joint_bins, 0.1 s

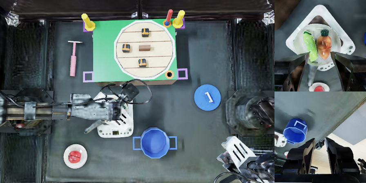R joints 35 -33 29 -1 72 0, -149 -256 252, -20 29 -94, -81 -58 0, 20. L joints 1 9 15 0 67 -49, -1 100 100, 0 2 -100, -66 -75 -2, 42. Camera -1 0 851, 11 1 -99, 0 -100 -1

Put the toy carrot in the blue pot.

128 128 128 128 128 128 87 128 131 130 128 123 128 176
